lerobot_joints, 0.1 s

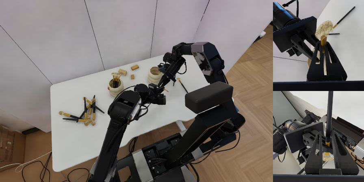R joints 13 142 -107 72 56 13, 335 -113 160, -32 77 -55, -29 -64 -71, 20. L joints -47 137 -52 -75 -29 66, 307 -110 166, 25 -95 -18, -51 3 -86, 8. Camera -44 193 802, 51 -21 -83, -37 -93 0
{"right_j1.pos": 13.3, "right_j2.pos": 142.0, "right_j3.pos": -107.4, "right_j4.pos": 71.6, "right_j5.pos": 55.8, "right_j6.pos": 13.3, "right_grip.pos": 20, "left_j1.pos": -46.7, "left_j2.pos": 137.0, "left_j3.pos": -51.5, "left_j4.pos": -74.6, "left_j5.pos": -28.8, "left_j6.pos": 65.7, "left_grip.pos": 8}

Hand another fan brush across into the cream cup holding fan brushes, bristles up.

{"right_j1.pos": 10.2, "right_j2.pos": 143.4, "right_j3.pos": -114.4, "right_j4.pos": 79.5, "right_j5.pos": 53.9, "right_j6.pos": 9.6, "right_grip.pos": 20, "left_j1.pos": -45.6, "left_j2.pos": 136.2, "left_j3.pos": -49.6, "left_j4.pos": -75.9, "left_j5.pos": -28.9, "left_j6.pos": 63.6, "left_grip.pos": 0}
